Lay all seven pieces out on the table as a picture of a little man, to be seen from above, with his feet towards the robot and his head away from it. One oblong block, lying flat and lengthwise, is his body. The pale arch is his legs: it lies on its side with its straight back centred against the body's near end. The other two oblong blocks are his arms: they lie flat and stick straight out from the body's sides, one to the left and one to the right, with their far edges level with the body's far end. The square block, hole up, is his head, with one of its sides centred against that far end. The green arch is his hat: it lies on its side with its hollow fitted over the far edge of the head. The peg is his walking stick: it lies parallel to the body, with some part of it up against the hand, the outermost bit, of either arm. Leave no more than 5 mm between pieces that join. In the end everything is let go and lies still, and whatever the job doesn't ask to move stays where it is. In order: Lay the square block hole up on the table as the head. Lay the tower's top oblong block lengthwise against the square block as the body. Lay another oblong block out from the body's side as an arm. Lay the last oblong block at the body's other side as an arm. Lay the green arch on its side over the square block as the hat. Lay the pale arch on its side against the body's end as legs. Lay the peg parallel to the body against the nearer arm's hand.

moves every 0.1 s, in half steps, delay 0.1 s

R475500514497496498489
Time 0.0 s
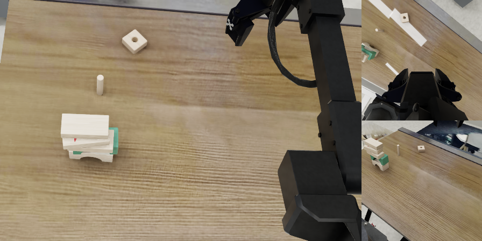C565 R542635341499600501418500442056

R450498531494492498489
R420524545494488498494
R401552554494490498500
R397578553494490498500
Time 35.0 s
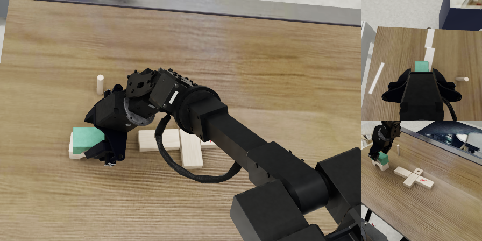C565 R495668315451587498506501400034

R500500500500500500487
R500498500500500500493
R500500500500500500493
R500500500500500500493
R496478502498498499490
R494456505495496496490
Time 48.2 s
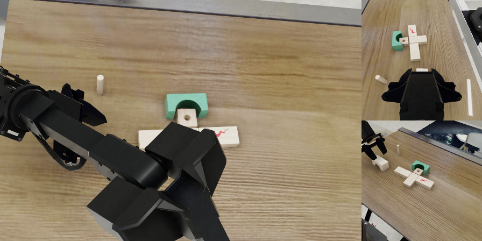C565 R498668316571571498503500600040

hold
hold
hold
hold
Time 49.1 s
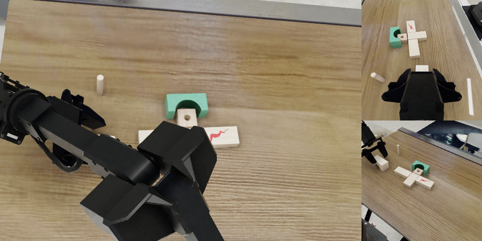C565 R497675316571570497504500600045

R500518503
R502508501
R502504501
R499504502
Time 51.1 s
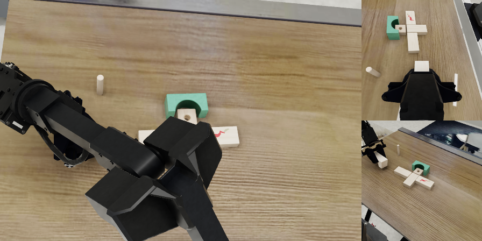C565 R496672316559579481499524597029

R503468510442494566490
R501472508453492577490
R500478507463496584490
R497484510480498589490
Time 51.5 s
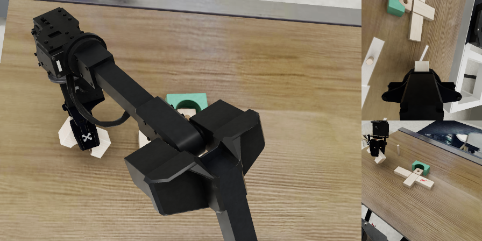C565 R492668316513586451469551580029

R499490509493500591490
R500496507507504585490
R499502509519508579490
R499520502518508557490
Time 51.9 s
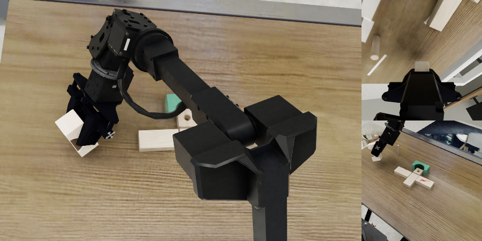C565 R489669316458577452443519580029

R501536498513510539490
R500532500510506524490
R500522503506502509490
R500510503
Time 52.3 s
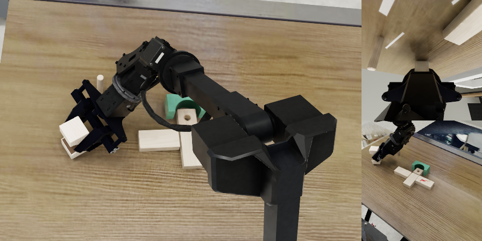C565 R488674317442571460444500583029

hold
hold
hold
R502500501502500501518
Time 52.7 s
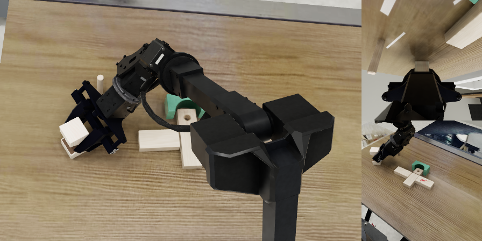C565 R488674317441571461444500583029

R502500501502500501518
R501500498500500500511
hold
hold
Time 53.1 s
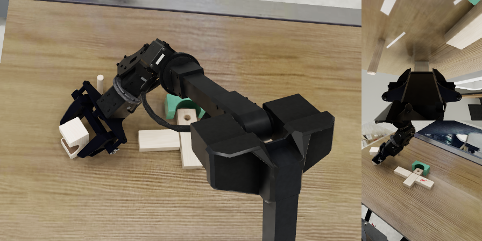C565 R488674317441571461444500583045

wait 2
R511476513502500501500
R520450527506500502500
R530442530
R534438528504500501500
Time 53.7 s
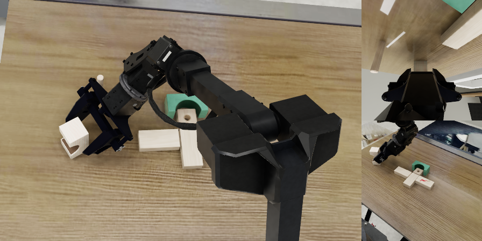C565 R491670319440570461445499583045

R515448513522480494500
R492456501540464489500
R484460488552450486500
R483468480559438484500
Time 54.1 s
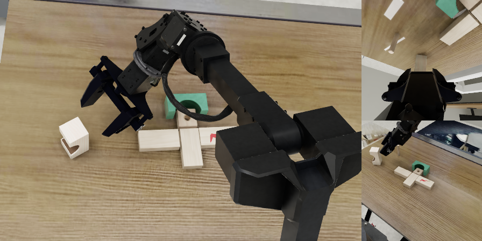C565 R495663321453582467429487569045

R481472479562434483500
R479474477562432483500
R477476478559430486500
R477478478561430488500
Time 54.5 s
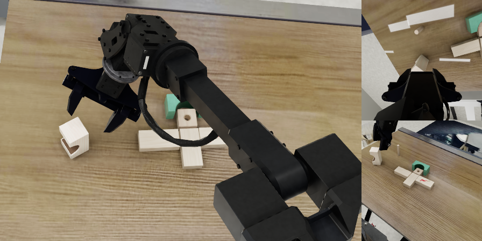C565 R493659319475596491405476518045

R478484479558430488500
R480490480555430489500
R483496483550438489500
R485498484541444491500
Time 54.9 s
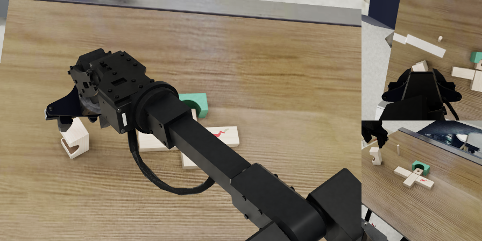C565 R491659317481596520407489465045

R488512489529458491500
R492524494520472493500
R495516496511484495500
R496506495501494498500
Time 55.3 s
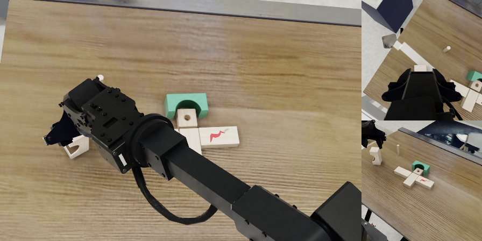C565 R490661317479593531416500445045

R497498498
hold
R497522498
R498544496498500499500
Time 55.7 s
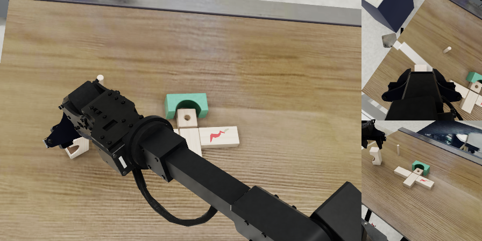C565 R489663317478592532417500444045

R500544493
R498532496498500499500
R496514499
R498506496
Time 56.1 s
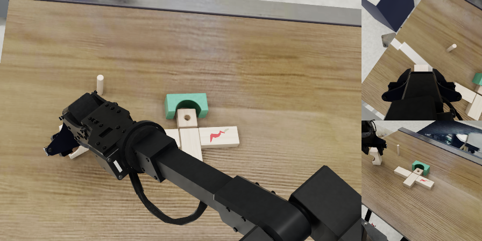C565 R489668317479593531417500444045

R497502498
hold
hold
R498502499501498498476
R500502497501500498476
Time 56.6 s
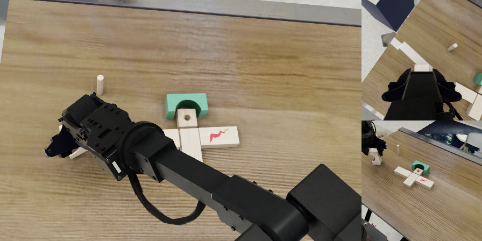C565 R489668316479593531417500444034

R500500500500500500487
R498500499500498500493
R500500500500500500493
R500500500500500500493
R501476506
R503450510503496500490
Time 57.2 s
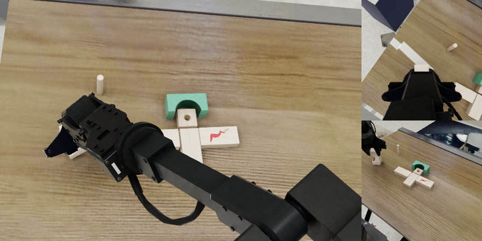C565 R489668316480593531418501443028

R513466502493484480490
R521484495486474462490
R534490490480464446490
R549490487476456435490
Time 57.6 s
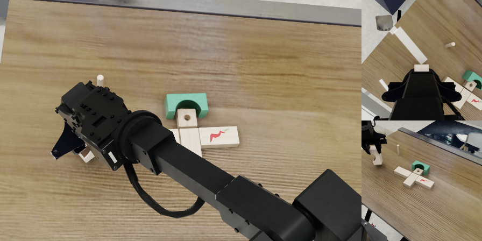C565 R496664314501598519431514429028

R557496482471458432490
R563498482470458429490
R569506476467458426490
R574512473465458425490
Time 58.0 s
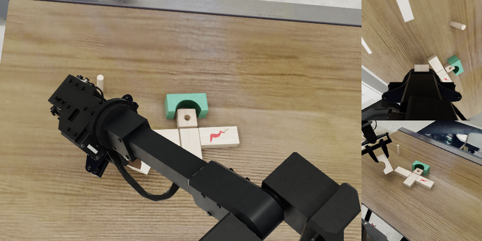C565 R510664310548588505469522407028

R569518476465462425490
R564518480468464425490
R553522482472470433490
R542520486476476441490
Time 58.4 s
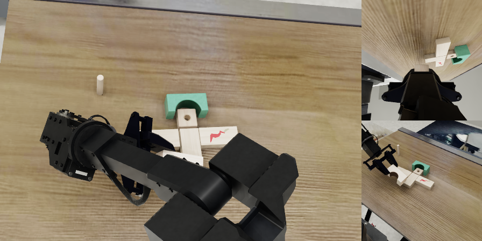C565 R523666307583555507502509400028

R526520494486484458490
R517520497496492475490
R508510499499498487490
R504500498500500493490
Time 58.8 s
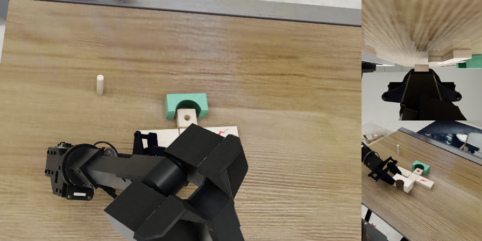C565 R527670306592538511512500401028

R503496500
R501496498
R501496498
R502496501
hold
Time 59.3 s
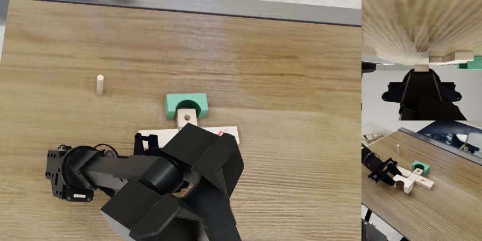C565 R527670306592537511512501401028

hold
hold
hold
R500516503500504503490
R501534506501506506490
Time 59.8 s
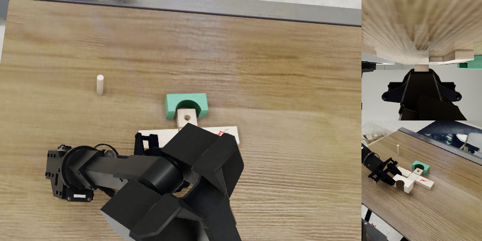C565 R527670306592536511512501401028

R501532508501504506490
R500520510499500504490
R499510509
R500506507
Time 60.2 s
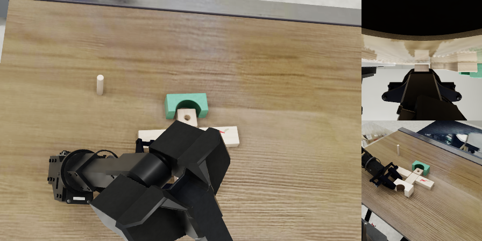C565 R528674306593536510511500401028

R498504506
R498504506
R499504504
R499504504
R499502504
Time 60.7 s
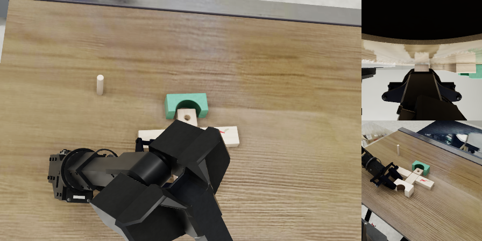C565 R528674306592537510511500401028

hold
hold
hold
hold
R500500500502500501517
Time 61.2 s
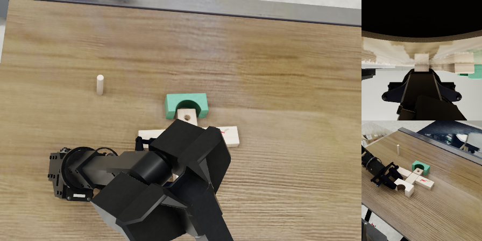C565 R528675307592537510511501401028

R500500500502500501517
R500498500500500500511
hold
hold
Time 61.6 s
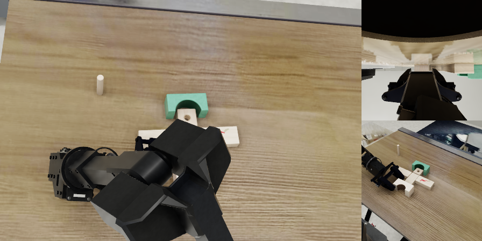C565 R527675307592538511511501401043

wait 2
R485478497502498501500
R469456495
R456434505500494510500
R448418517500492517500
R438430551496482526500
R430452582489472532500
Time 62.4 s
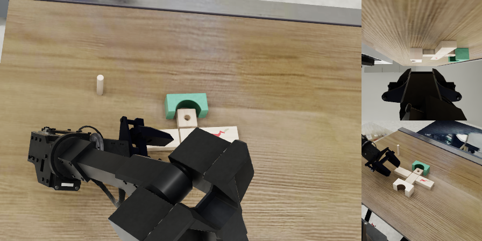C565 R518662312587547515518498402043

R427476593489470529500
R426496595488466526500
R437510586492466521500
R446520574496466519500
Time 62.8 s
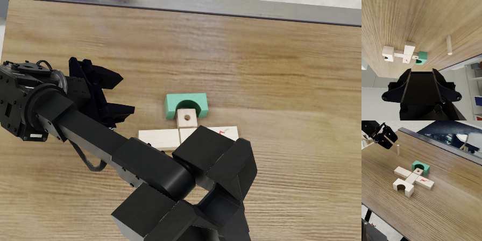C565 R502658331569565531543497410043

R463526550498474513500
R478528531501482508500
R491520513500490503500
R496508505
